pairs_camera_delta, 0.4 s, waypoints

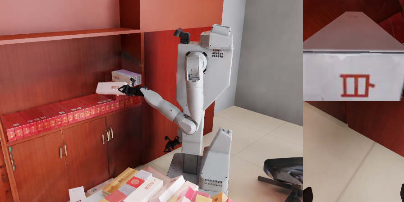R 142 483 2684, -72 56 40, 25 -33 91, 89. L -241 -85 2111, -84 -7 54, 49 34 80, 43. Base. Camera 1138, 0 -94 -34

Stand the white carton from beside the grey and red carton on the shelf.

R: position x=+0 y=+0 z=+0 grip=-1 | L: position x=+9 y=-21 z=+54 rotation rx=+22.2 ry=+10.7 rz=-6.6 grip=-7
